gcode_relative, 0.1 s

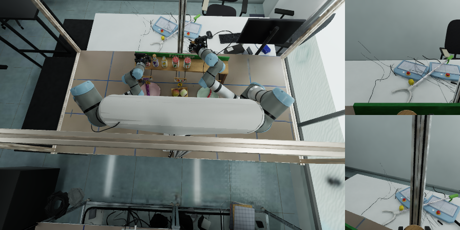R 664 -96 544, 83 36 -43, 39 -92 0, 31. L 666 316 373, 90 -3 -43, -3 -100 0, 57. Camera -233 23 1540, 29 2 -96, 4 -100 -1

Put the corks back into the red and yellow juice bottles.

T1 G91 G1 X0.0 Y0.0 Z0.0 A0.0 B0.0 C0.0 S17.7
T2 G91 G1 X-0.5 Y0.2 Z0.9 A0.1 B0.0 C0.0 S62.1
